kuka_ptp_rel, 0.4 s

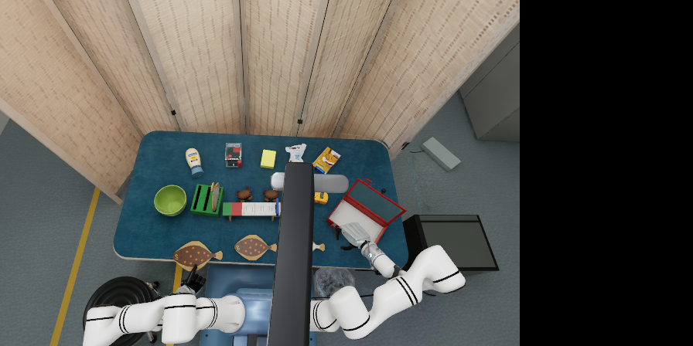R joints 33 -46 -18 -109 -89 60 14, 271 -321 137, -24 53 -81, 95 28 -10, 28, tips -31 79 135, -35 122 134, -30 80 72, -46 84 67, -64 89 60. L joints 5 -79 -5 -106 50 30 -98, 189 296 5, 100 4 0, 0 0 -100, 5, tips 32 89 129, 37 111 127, 32 81 71, 49 85 65, 65 90 57. Camera 4 31 1297, 45 -1 -89, 2 -100 2

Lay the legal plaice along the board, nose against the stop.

R: PTP_REL {A1 18.84, A2 0.58, A3 4.63, A4 -7.32, A5 15.57, A6 -23.43, A7 19.41}
R: GRIP(34.4)
L: PTP_REL {A1 -11.09, A2 12.76, A3 3.81, A4 -11.03, A5 -5.18, A6 -0.81, A7 9.19}
L: GRIP(0.0)
